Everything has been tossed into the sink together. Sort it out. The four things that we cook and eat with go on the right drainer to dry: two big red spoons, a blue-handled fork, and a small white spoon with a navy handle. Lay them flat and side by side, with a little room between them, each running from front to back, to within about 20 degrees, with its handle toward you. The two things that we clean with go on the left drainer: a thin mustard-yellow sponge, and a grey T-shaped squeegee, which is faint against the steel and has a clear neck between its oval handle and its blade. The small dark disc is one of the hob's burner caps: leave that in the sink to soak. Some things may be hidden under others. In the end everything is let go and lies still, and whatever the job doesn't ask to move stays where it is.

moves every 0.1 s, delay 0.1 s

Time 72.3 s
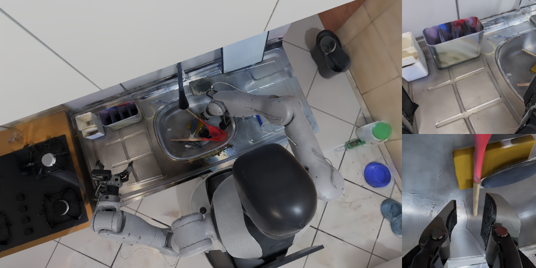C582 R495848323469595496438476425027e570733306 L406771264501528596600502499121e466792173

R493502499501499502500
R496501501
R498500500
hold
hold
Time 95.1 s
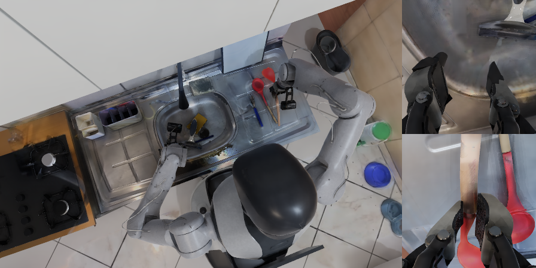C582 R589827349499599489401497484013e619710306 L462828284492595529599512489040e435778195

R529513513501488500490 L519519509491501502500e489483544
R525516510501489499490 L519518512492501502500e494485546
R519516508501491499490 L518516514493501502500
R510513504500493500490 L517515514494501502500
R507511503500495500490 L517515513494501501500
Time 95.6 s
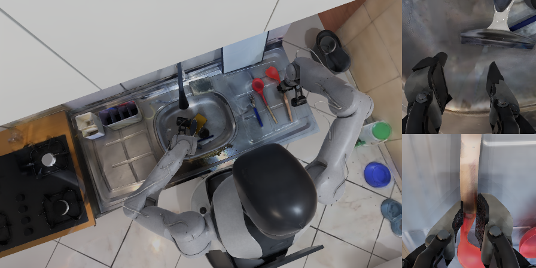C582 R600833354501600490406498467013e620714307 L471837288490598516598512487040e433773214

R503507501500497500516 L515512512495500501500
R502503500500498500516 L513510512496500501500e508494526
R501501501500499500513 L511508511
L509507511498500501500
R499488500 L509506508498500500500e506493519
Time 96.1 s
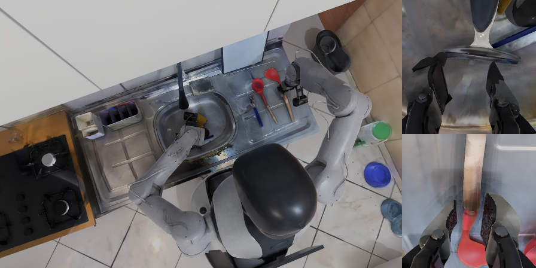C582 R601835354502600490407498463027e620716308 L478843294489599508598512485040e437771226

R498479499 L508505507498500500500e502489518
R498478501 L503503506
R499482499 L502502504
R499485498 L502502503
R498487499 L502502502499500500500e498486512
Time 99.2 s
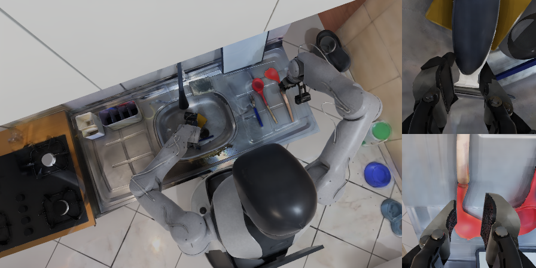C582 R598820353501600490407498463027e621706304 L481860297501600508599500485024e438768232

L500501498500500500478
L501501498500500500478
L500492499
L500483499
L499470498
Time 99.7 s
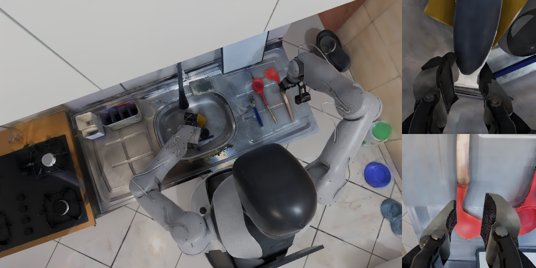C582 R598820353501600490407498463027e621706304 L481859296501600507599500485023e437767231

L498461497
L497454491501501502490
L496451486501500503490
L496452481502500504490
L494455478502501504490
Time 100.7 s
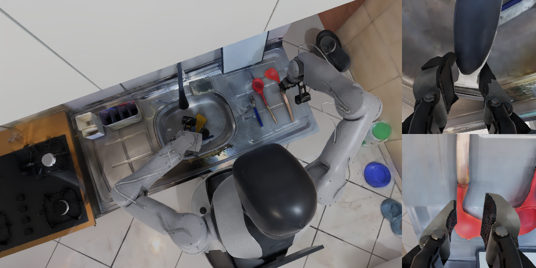C582 R598820353501600490407498463027e621706304 L479830286495600508599506485023e425752226

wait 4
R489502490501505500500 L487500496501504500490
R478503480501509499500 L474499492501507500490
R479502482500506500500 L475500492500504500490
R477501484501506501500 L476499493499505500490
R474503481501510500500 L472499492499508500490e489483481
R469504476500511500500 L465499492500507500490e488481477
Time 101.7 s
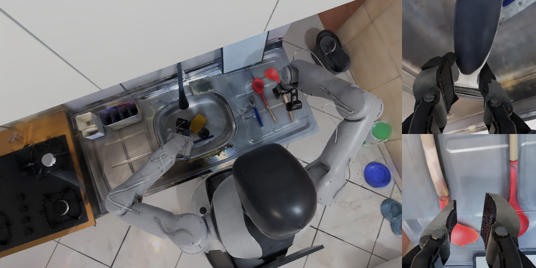C582 R590822345502600491403500477027e621704303 L468830282496600509597506475023e421749218

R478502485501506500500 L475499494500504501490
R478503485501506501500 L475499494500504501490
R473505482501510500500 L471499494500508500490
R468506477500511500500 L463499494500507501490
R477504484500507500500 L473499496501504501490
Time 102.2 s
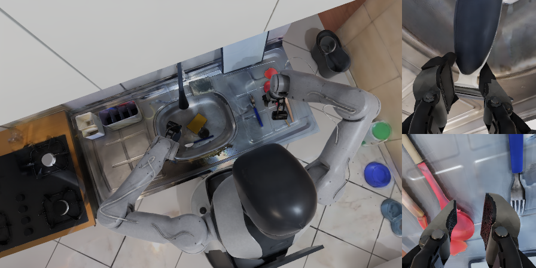C582 R578824336501600493400501495027e620705304 L454829279497600509593506463023e417742209

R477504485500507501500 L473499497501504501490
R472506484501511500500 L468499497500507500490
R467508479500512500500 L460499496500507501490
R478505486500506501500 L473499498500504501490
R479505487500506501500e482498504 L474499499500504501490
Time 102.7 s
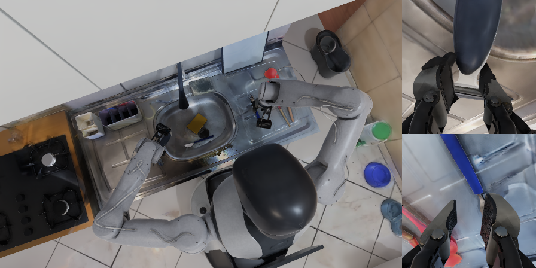C582 R565827327500600493401501513027e616709306 L439829277498599510588507453023e415738201

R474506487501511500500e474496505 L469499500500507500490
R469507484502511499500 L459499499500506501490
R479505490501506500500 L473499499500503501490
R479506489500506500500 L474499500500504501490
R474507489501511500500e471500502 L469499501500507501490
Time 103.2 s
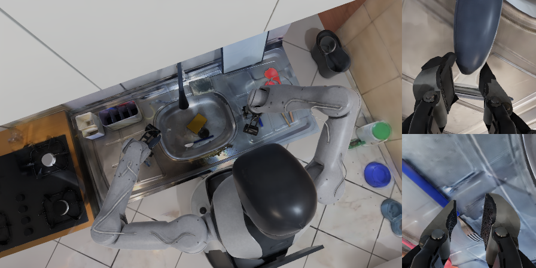C582 R554830321499600494405501530027e607710308 L426828276499599510582507444023e415736198

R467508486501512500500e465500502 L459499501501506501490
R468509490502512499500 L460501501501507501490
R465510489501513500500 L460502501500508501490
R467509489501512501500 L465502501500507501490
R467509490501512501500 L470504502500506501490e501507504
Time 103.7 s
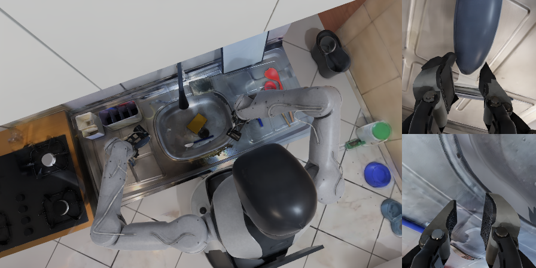C582 R540834314499600494414502552027e593712309 L408829276500599511573508432023e415736197

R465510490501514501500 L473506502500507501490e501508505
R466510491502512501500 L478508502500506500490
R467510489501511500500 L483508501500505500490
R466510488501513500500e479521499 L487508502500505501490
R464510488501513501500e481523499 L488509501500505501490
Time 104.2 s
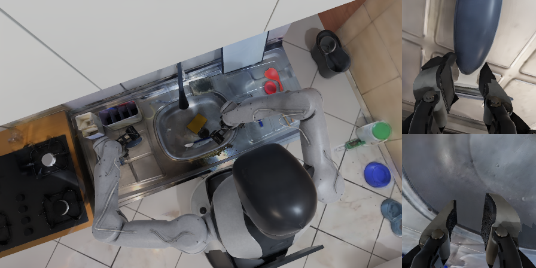C582 R525839309498600496429501570027e581718308 L397831277500599512564509424023e415738200

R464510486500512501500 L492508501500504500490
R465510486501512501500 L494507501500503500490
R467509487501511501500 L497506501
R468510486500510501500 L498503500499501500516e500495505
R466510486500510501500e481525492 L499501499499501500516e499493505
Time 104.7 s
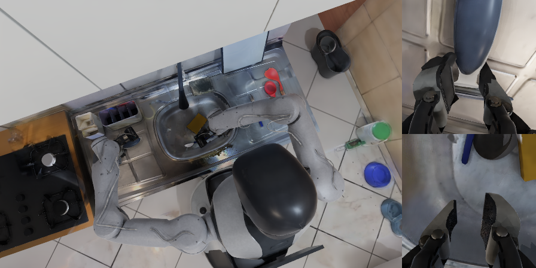C582 R509844302497600497446501584027e570728306 L394835278501599512560510420023e415740202

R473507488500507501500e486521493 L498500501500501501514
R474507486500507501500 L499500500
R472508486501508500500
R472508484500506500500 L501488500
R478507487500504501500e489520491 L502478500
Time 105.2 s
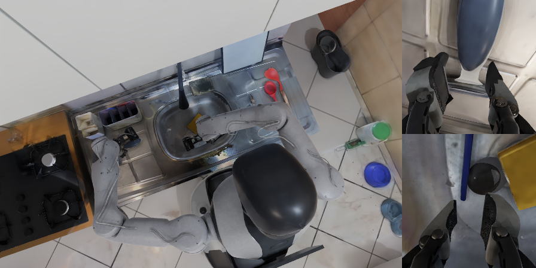C582 R496848295497600498457501590027e562737301 L393834278500599512559509420037e415738203

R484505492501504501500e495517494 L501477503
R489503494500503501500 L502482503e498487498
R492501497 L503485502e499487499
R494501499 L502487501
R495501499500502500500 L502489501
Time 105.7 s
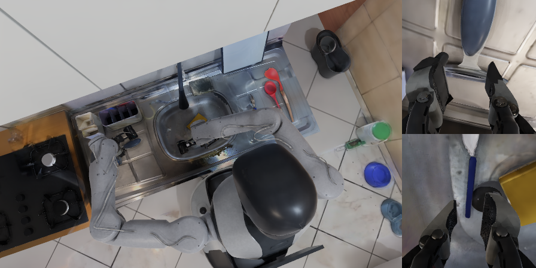C582 R490850291496600498461500592027e558743298 L395825279500599512559509420037e415733201

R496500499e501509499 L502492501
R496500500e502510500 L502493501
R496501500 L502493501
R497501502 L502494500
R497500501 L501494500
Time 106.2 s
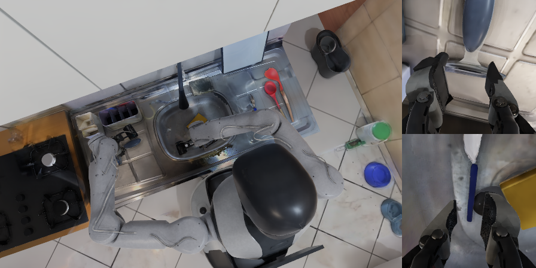C582 R488851290496600498462501592027e558745298 L396821279500599512559510420037e414732200

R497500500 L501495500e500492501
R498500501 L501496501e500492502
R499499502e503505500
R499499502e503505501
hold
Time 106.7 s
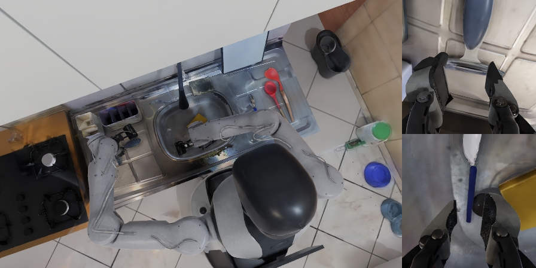C582 R487851290496600498461500592027e558746297 L396820279500599512559510420037e414730200

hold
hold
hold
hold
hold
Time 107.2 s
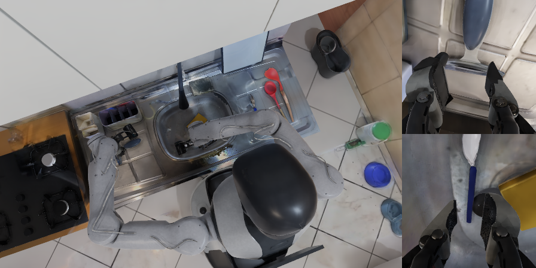C582 R487851290496600498462500592027e558747297 L396820279500599512559510420037e414730200

hold
R498509499505502501494
R495518498509503502494
R496523492507501502500
R497523492506500502500
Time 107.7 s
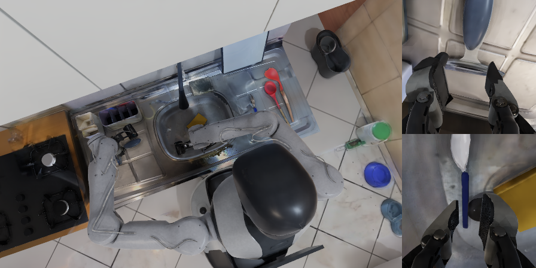C582 R486855291494600506466492594022e557749296 L396820279500599512559510420037e414730200

R499520497504500501500e500521492
R499517497e502521493
R500513497
R500510499
R499505498500500500478
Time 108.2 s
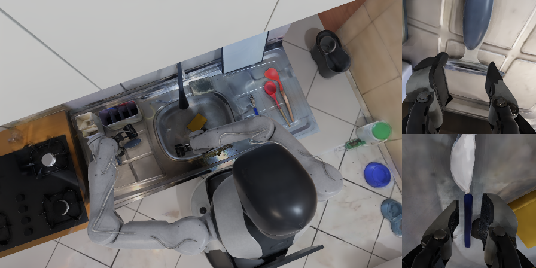C582 R485863290492599511467487593022e556757292 L396820279500599512559510420037e414730200

R500502498500500500478
R500500498500499500489
R500500498500499500493
R500500499500499500493
R500500499500499500493
R500492500
R501484500500500500493
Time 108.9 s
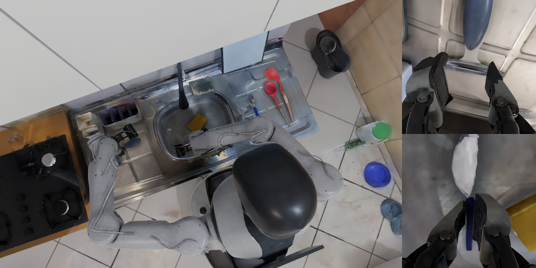C582 R485863290492599511466487593008e557757293 L396820279500599512559510420037e414730200

R505472505498505502493e519491518
R509464508497508504493e529489524
R516460514495513507493
R521460516494516508493
R524464520494517508493
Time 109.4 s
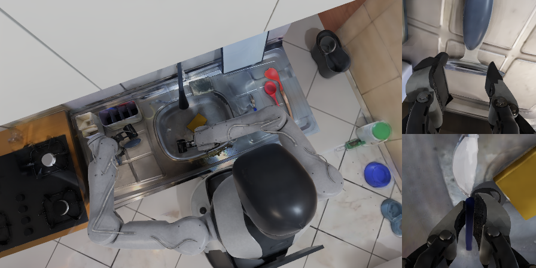C582 R490849292487599507479490597008e568752302 L396820279500599512559510420037e414730200

R524467519493517508493
R525469518493517507493
R524469519493517507493
R522471518492516507493e548500506
R521473517492515507493e545503502
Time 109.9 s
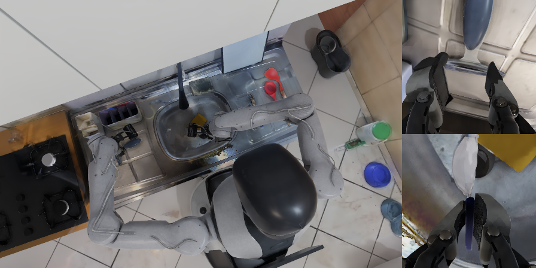C582 R502833301476597501509502600008e590746310 L396820279500599512559510420037e414730200

R513485509495509504493
R505495504499503501493
hold
hold
hold
R513500504497505501493 L513505505501498498540
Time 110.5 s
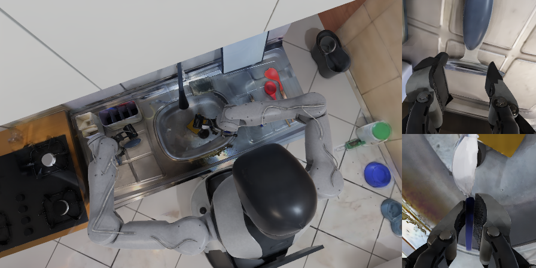C582 R506828304472596498519507598008e601747311 L396820279500599512559510420037e414730200

R525500508495509503493 L527509509503497496540
R521501509496508502493 L523508505501499497540
R520501508496508502493 L522508504501499497528
R521500509495509504493 L527510508502497497517
R527501512494511503493 L534512509502498496507
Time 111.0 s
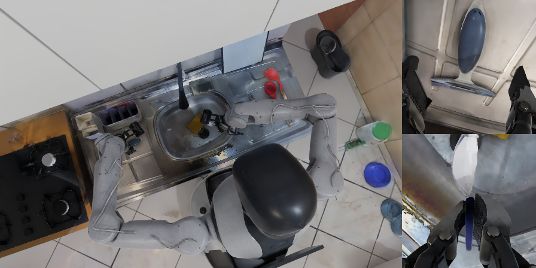C582 R515828307468595495530515594008e612748309 L406823283504599517563510423093e414731201

R525501512493511503493 L534512508501498496500
R522500511493510504493e529508489 L534512508501497496500
R522500512494510504493e528508488 L535513509502498496500
R521501511493511503493 L535513509502498496500
R520501511492511503493 L535513508501498496500
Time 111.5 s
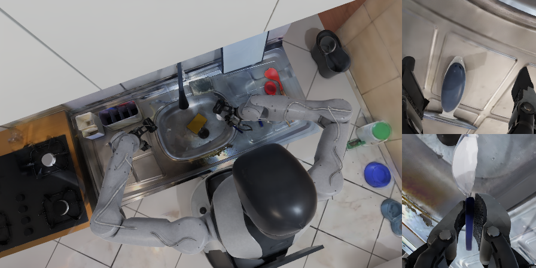C582 R526828313461592491546527585008e626750305 L423828289509597521568510427097e415733205

R519500512493510503493 L534512508501499496500
R520501513493511503493 L534513508501499496500
R519500513492511503493 L535513508501498497500e503515510
R518501513493510502493 L532512507501499497500e504515509
R518500514493510503493 L532512508501499497500
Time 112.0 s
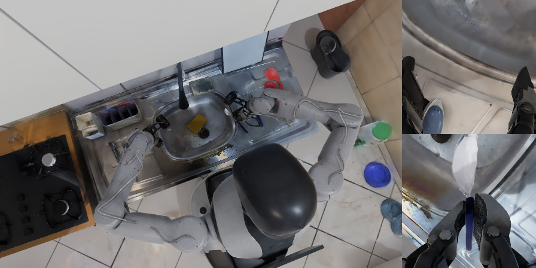C582 R535828318455588486558541570008e635750300 L440834294514596525571508430097e416737210

R519500514491511503493 L532512509501498498500
R517501513493510502493 L529510507
R517502513492510502493 L529510507500500497500
R519502513490511503493 L531512509501499497500
R517502513493509502493 L524510507e506515509
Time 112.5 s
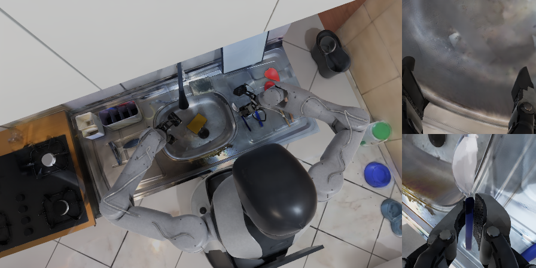C582 R543828323448584482567553552008e640751297 L454839299517595527572507431097e419743217

R516505512493509502493e506506493 L524510507500499498500e507516509
R517508511491510502493e505508493 L527511510501498498500
R514508509494507501493 L521508506
R510510506495505501493 L519508507500499498500
R508512506495505502493 L522509512501497497500
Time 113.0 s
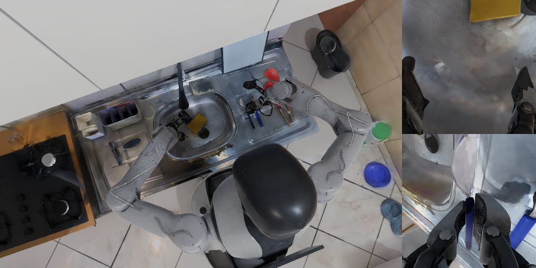C582 R550831328444580479572560535008e643752294 L466843303519594529574506433097e422749223

R507514505496504501493 L530510513501498496500
R504511503497502500493 L527510513501498497500
R500506500499501500516 L523509513501498497500
R500503500500500501516 L522509513501498497500e513517508
R500501499500500501513 L518508512501498497500e512517506
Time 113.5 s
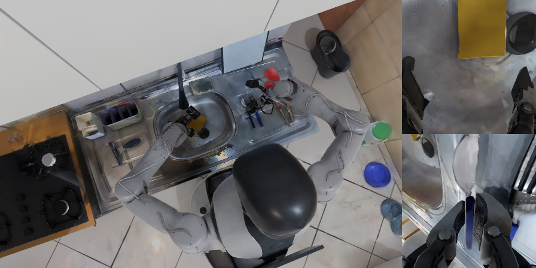C582 R553835330442578478573562528015e642754294 L479848311523592532576504435097e428754229

L518507511501498496500
R503486499 L514506511501498497500
R505471498 L512505510501498498500
R504473501 L507503506
R507473500501500500526 L505503504500499499500
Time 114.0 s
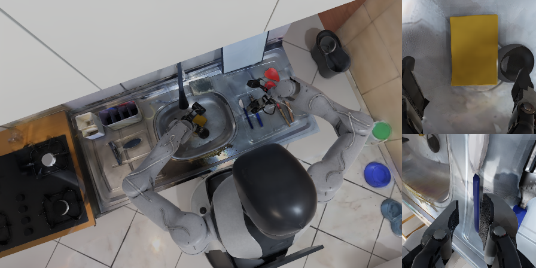C582 R554830329442578478573562528022e645752292 L487850316526590535578502437097e433760233

R511471495500500500526 L504503504500499498500
R512468497500500500516 L505503504
R510476499 L503502503
R508480499 L503501502500499499500
R507483498 L502502501
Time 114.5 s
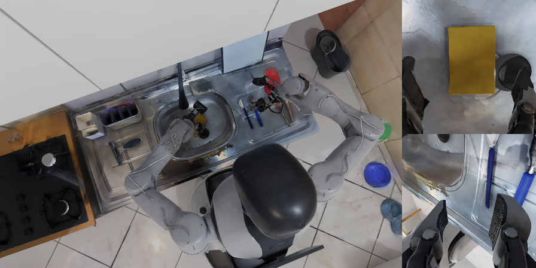C582 R558817327442578477573562528047e650747289 L489851318528589535578500438097e434761234

R507485499 L502502501
R505487499 L501502501
R504490499 L500501501
R503492500 L500501501
R503493500
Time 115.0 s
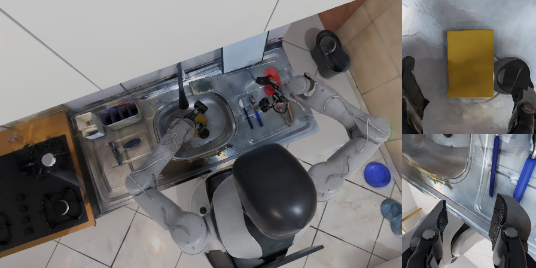C582 R561812326442578477573562528047e653744287 L490851319528589536579500438097e435761235

R503492500 L500501501
R503493500
R503493500 L500501501500499499500
R502495500
R501497500
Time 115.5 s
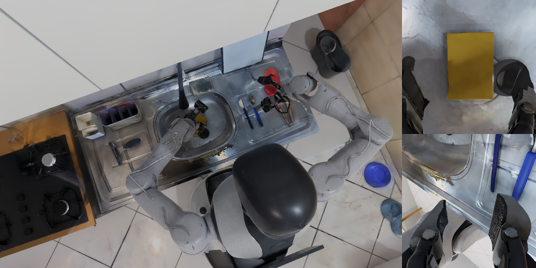C582 R562809325442578477573562528047e654743286 L491851319528589536579500438097e435762235

hold
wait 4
L503509502
L506518505
L507523504
L505523503500501500500
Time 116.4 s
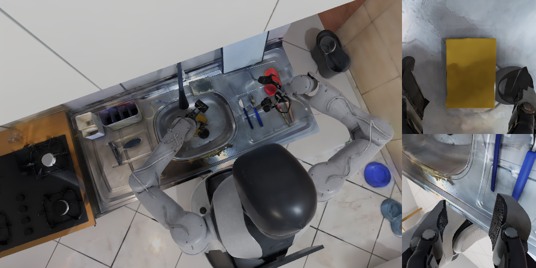C582 R562808325442578478573562528047e654743285 L492856321528589536579499439097e438764236

L502520501
L501517499
L501513499
L501511499
L500506499500501501460
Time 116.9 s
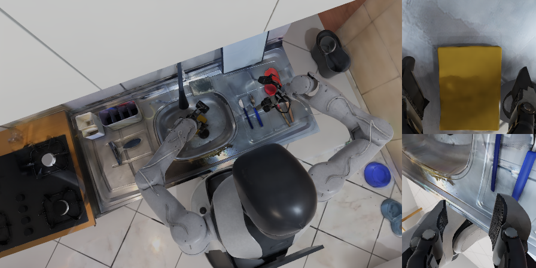C582 R562808325442578478573562528047e654743285 L493864322529589536579499439097e442767238

L500503499500501501460
L500500500500501500460
L500500500500500500460
L500500500500500500460
L500500500500500500460
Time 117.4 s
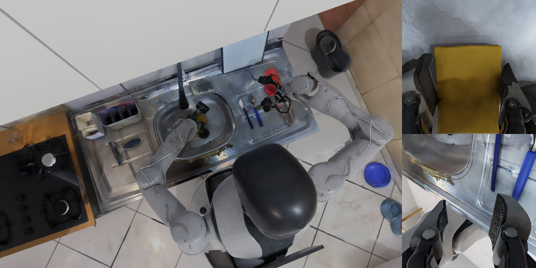C582 R562808325442578478573562528047e654743285 L493865321529589536579500438066e443768238

hold
L500492499
L500485498
L497474495
L494468491
L491463484e475490477
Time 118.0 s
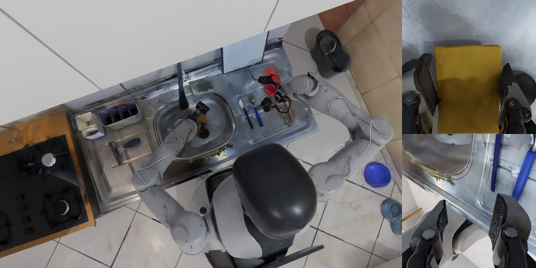C582 R562808325442578478573562528047e654743285 L492858319529589536579500438066e438765236

L489461478e474489472
L487461472501500500490
L486462468
L486463470
L486465472500500501490
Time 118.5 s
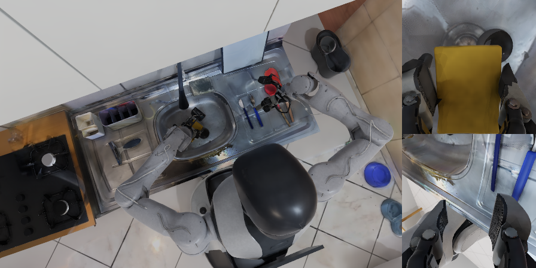C582 R562808325442578478573562528047e654743285 L486840306528589536578500438066e426758223

L491479484
L497492496e497500492
Le501504497
hold
hold
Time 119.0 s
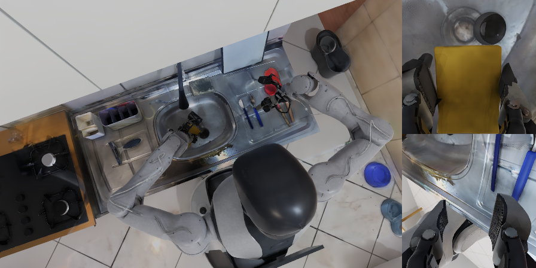C582 R562808325442578478573562528047e654743285 L483833300527589536579501438066e422754216

hold
L488500492
L475501484
L477502487
L479502486501499501490
L476501482
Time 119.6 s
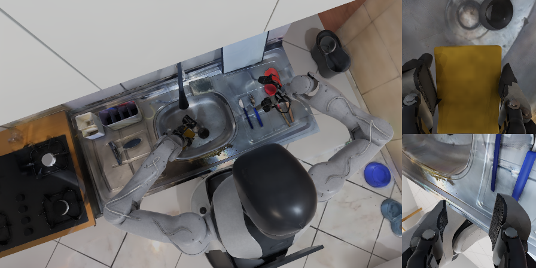C582 R562808325442578478573562528047e654743285 L476833296527589536578501438066e419751209

L467503478
L467501479
L467500479
L467500479e497489472
L479501486e499495482
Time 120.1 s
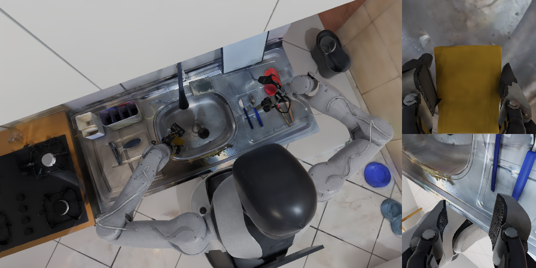C582 R562808325442578478573562528047e654743285 L462833286527589537578502438066e416744197

L480500487
L475498484
L466498480
L477500487
L477499487500499502490
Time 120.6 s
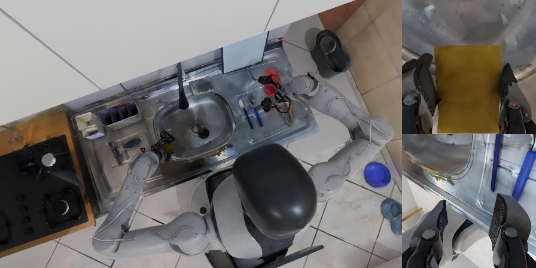C582 R562808325442578478573562528047e654743285 L450832278527589537578502438066e416738187

L474498483
L466498479
L477499487
L477500487
L474500483
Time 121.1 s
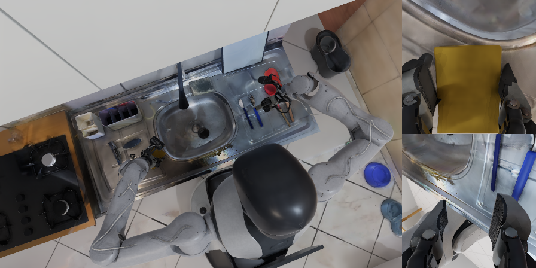C582 R562808325442578478573562528047e654743285 L439831271526589537578503438066e416733180

L467501479
L469505479
L469508479
L474512481
L480513486
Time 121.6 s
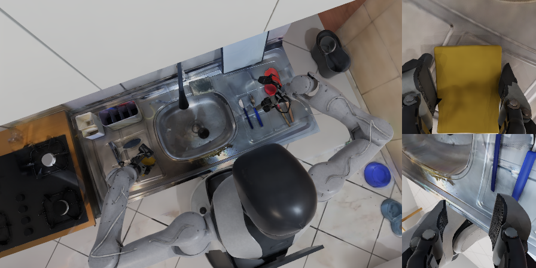C582 R562808325442578478573562528047e654743285 L425833262526589537578503438066e417729176

L489512490
L494510494
L498506497500500501516
L499503499500499501516
L500501500500499500514
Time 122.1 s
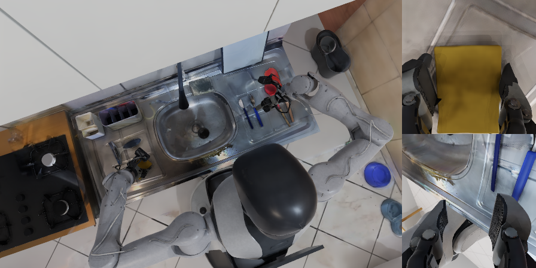C582 R562808325442578478573562528047e654743285 L421837258525589537578504438073e418729176

hold
hold
hold
hold
L498484497
L497468494
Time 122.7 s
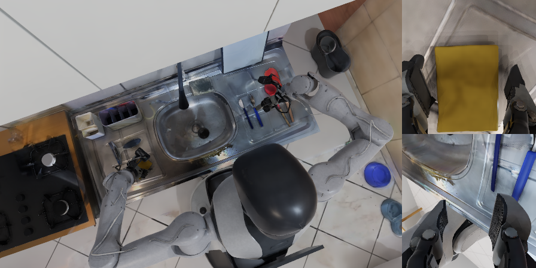C582 R562808325442578478573562528047e654743285 L422836258525589537579503439081e418728175

L492453490501500501525
L491448485501501501525
L488449482501500501516
L489452482e516462483
L493472490e510473493
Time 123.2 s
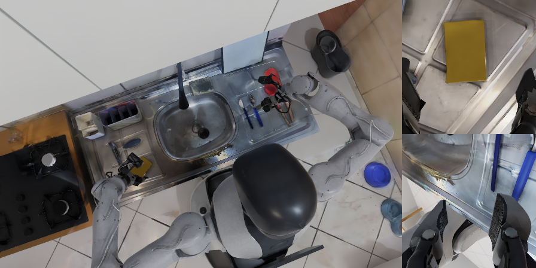C582 R562808325442578478573562528047e654743285 L418814250526589537579503439105e423716165

L497492495
L502501499
hold
hold
R511505506504500496483
